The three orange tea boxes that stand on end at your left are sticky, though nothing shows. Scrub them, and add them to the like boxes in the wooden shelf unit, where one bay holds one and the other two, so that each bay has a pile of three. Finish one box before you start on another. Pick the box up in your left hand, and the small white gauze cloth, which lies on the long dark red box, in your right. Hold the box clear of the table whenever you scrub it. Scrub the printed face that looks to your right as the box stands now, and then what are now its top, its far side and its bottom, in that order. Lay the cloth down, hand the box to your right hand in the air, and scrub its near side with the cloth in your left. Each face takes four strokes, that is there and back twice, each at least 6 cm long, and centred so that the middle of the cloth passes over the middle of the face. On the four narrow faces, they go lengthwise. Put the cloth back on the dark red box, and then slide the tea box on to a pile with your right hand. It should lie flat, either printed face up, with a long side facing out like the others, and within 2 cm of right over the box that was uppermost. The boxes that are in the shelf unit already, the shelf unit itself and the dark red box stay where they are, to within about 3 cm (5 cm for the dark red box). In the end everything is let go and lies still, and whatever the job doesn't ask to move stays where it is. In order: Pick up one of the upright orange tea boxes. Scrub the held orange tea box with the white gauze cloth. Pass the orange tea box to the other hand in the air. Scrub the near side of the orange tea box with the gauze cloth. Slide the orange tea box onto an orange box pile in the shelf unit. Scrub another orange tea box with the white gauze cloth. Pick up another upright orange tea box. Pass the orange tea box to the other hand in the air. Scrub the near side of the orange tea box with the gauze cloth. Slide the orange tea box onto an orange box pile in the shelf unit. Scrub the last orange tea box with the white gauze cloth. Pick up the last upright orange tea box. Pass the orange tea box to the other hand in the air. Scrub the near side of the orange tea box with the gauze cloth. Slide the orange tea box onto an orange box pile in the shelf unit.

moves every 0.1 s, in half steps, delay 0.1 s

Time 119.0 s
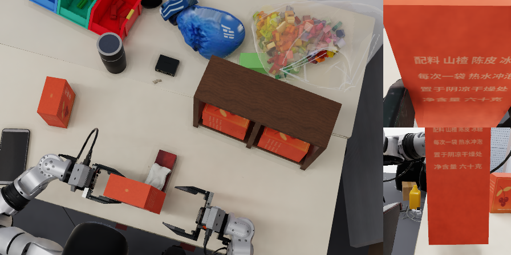C573 R486802294405484526527494596081e524816236 L463804303595513472471507405049e386807286

hold
hold
R471494508
R442490517498498498500
R442490515
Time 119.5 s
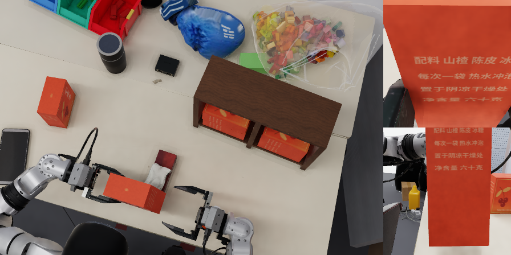C573 R483801295405483526527493596081e524816237 L463804303595513472471507405049e386807286

R449498512
R457500510
R461500510
R469500508
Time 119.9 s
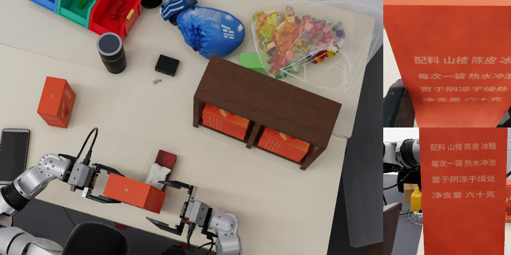C573 R475799297405484525526494596081e524817240 L463804303595513472471507405049e386807286

R480502504500498498460
R488502502502498498460
R494504499502498498460
R494502499502500498460
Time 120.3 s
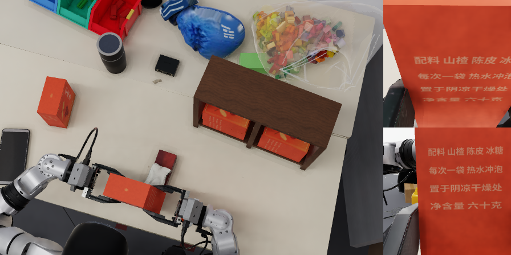C573 R473800298404484525526495596049e523817242 L463804303595513472471507405049e386806286

R496502501502500498460
R496502501502500498460
R496502501502500498460
R496502501
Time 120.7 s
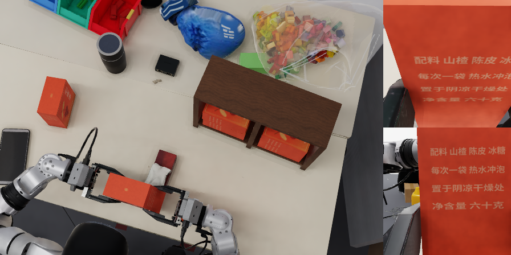C573 R473800298404485525526494596049e523817242 L463804303595513472471507405049e386806286

hold
hold
hold
L502498498500502502533
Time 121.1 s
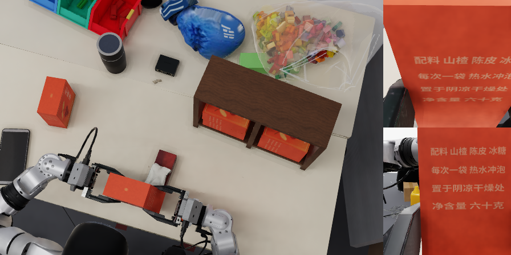C573 R473800298404485525526494596049e523817242 L463804303595513472471507405049e386806286

L502500498500502502533
L502500498500502500529
R502494498 L500506500498500502509
R502494500 L500506500
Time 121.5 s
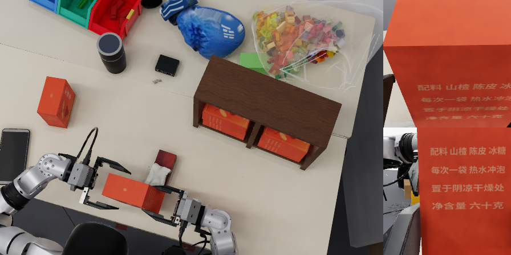C573 R473801298404487525526494596049e523817242 L463803303595513471470508405081e386806286

R502494500 L498506500
R502494500 L498504500
hold
hold
R530498496499500504490 L485512519501498506500
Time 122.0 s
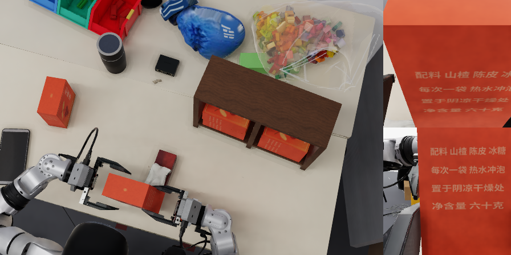C573 R473800298404486525526494596049e523817241 L463804303595513471470507405081e386806286

R560496492499502506490 L473520538504496509500
R564498496499504506490 L472518542504496509500
R553492502502508520490 L494524540508496519500
R542488506504510532490 L514532538510494531500
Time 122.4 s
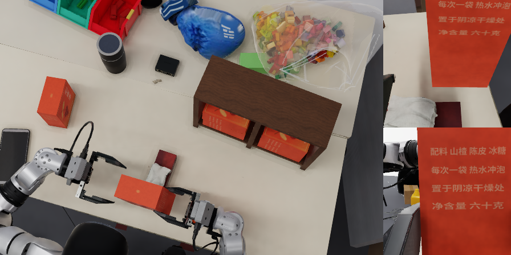C573 R481799297405481525527494596049e523817239 L460807308594519473471506405081e387805288

R540484508504512540490 L530554541508494543500
R540484508504512540490 L537566544503492546500
R530488506503508528490 L529554533500494533500
R528490507503508528490 L528558529500496533500
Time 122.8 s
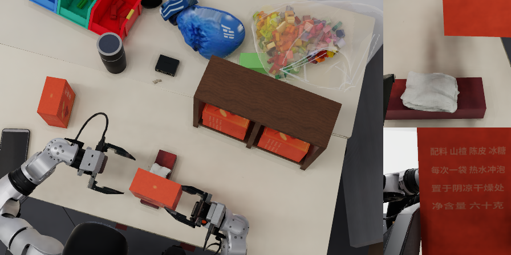C573 R487795299415458531535499594049e519821239 L466815315588542476472505404081e393803295

R528488509503508528490 L535562532503498534500
R526488507503508528490 L536554530504498532500
R526488509503506528490 L531558522502500532500
R524488508503506526490 L525552515502502530500
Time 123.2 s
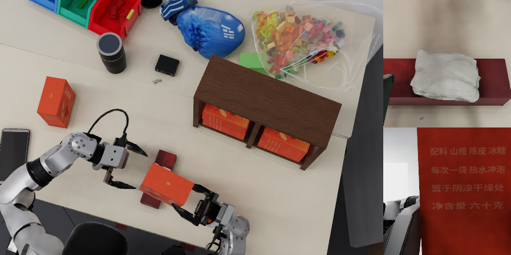C573 R492793300424444533539502592049e516824239 L472824319579557477471501404081e401803301

R522490508503504526490 L527546513503504528500
R515492505501502518490 L518534509504502522500
R516492507504502520490 L509518506502500512500
R518490509504504522490 L503504504
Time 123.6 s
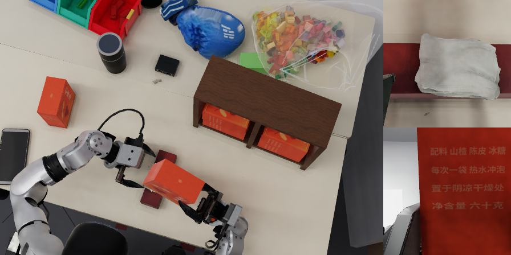C573 R495791301433434534541505591049e514826241 L475831320570567476469498405081e406803305

R518488509505504524490 L503496504
R513492506503502518490 L505494503
R509492506503500518490 L505494503
R510494508503500518490 L505494503
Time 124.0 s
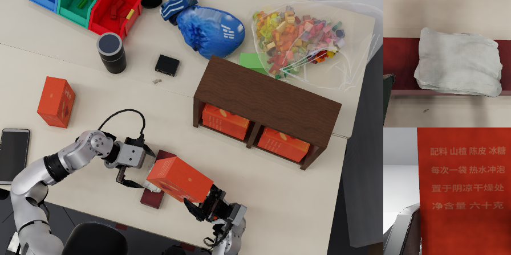C573 R498788302443424532542507590049e511828242 L475831320570567476470498405081e406803305

R510492508504500520490 L504494501
R510492508502502520490 L504496501
R505494505501500514490
R500498502499498506490
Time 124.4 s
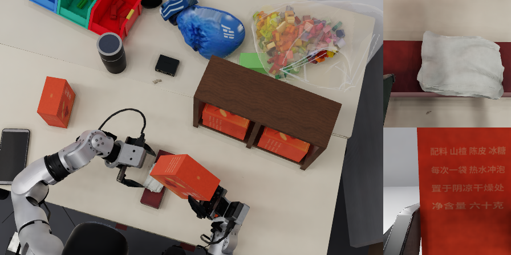C573 R501787303454417532544511589049e509829244 L475831320570567476469498405081e407803305

R494500501
R492502502
R492502502
R492502502
R492502502
R494502501
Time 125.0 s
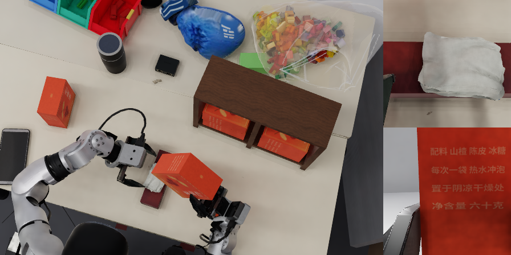C573 R501787303454417532543511590049e509829244 L475831320570567477470499405081e407803305

R496500501
hold
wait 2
L513516491500508500500
L525534483500516500500
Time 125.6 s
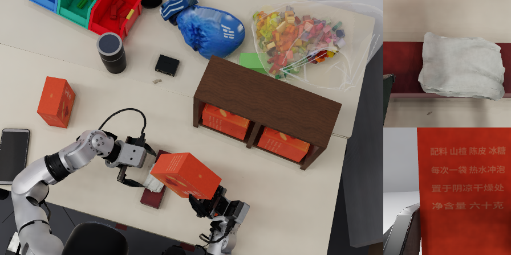C573 R501787304454417532542511590049e509829244 L476831320570568476469498405081e408803305

L527540482502516500500
L520538488504508499500
L511530494
L509526494
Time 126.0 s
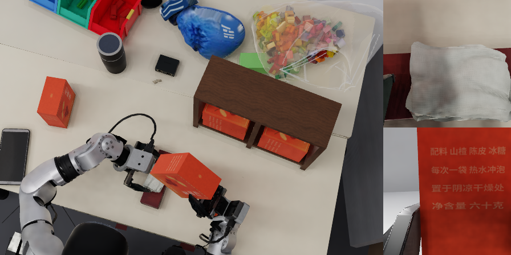C573 R501786303454417532542511590049e509829244 L480838317568568472463498407081e411806305

L507518497
L505514495
L503510495
L501506496
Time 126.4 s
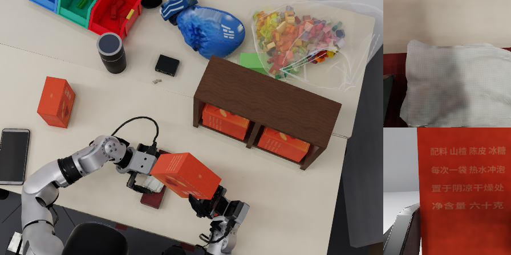C573 R501786304454417532542511590049e509829244 L481840317568568473464499407081e412807305

L501502496
L501502496
L501502496500502498460
L501502496500502498460
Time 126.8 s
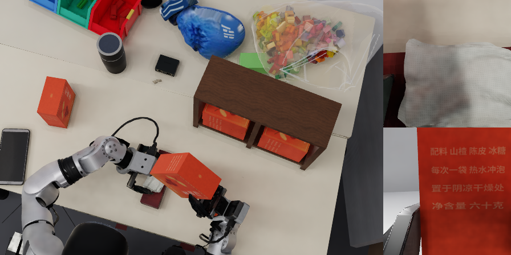C573 R501786304454417532542511590049e509829244 L481840317568568472463499407069e412808305

L500500498500502500460
L500500500500500500460
L500500500500500500460
L500500500500500500460
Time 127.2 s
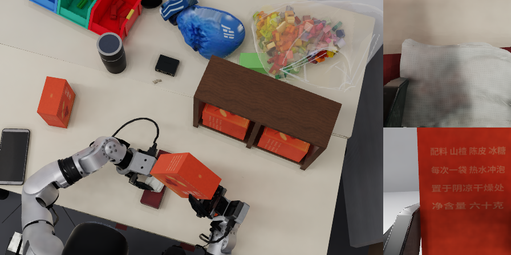C573 R501786304454417532542511590049e509829244 L481841317568568472463499407056e412807304

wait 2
L487480505
L473460507
L465436509494494489490
L467422507483488477490
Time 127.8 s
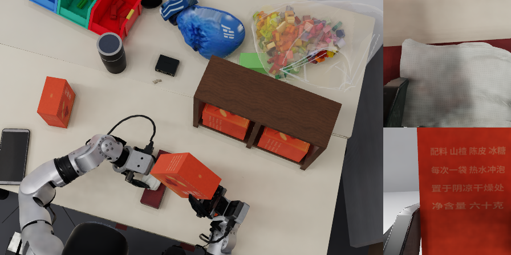C573 R501786304454417532542511590049e509829244 L477836319569568473463500407055e409806304

L474432503483488475490
R496502501 L478426502483490475490
R492500502 L480420502484492472490
R490500502 L478418502482492473490
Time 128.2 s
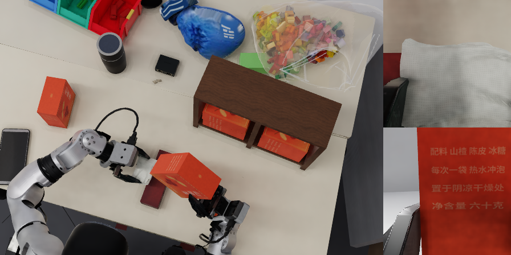C573 R500787304454417532542511590049e509829244 L473824319580554472469497405055e403804303

R490500502 L482416501482494471490
R491500504 L482412501482496471490
R491500504 L482412503482496471490
R490500502 L484412503480496471490
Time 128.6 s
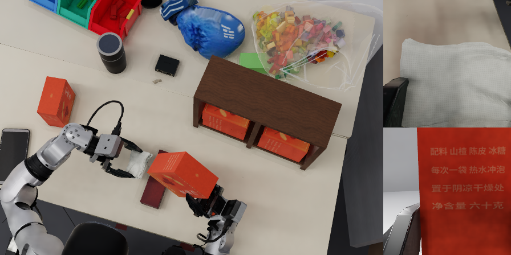C573 R499787304454417532542511590049e508829244 L470809320588537471471494405055e400802302

R488500502 L489410504480498471490
R490500502 L490414502482498473490
R488500502 L496414503480502471490
R488500502 L500414500477504468490
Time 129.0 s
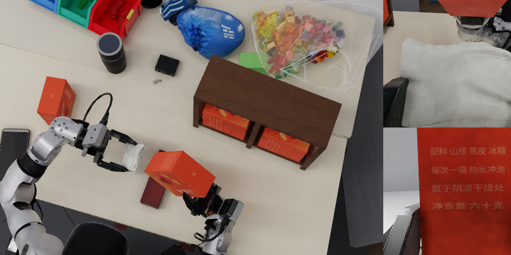C573 R497787305454417532542511590049e507830245 L469795321593519469470490405055e400801302

R488500502 L502426502480504473490
R490500502 L506436497481506475490
R490500502 L511446496483506477490
R490500502 L513450495483506477490
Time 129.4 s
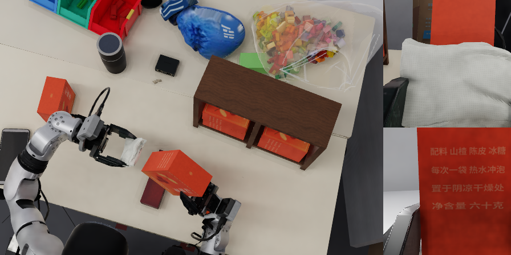C573 R496787305454417532542511590049e506830245 L471783320594500465465487407055e403801304

R492500502 L507464497486504482490
R494498501 L509472496487506486490
R494498501 L511478494487506488490
R494498501 L513482493487506488490
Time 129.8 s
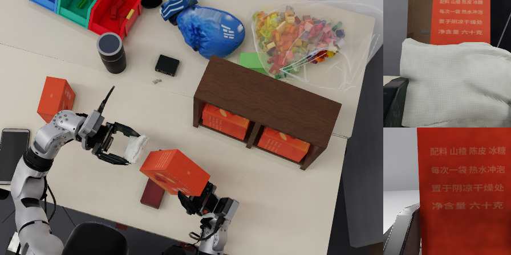C573 R495787305454418532542511590049e506830245 L474778320592489463462484409055e406802305

R494500501 L511484494490506490490
R494500501 L511486494492506491490
R494500501 L511486494492506491490
R494500501 L511484492492506489490
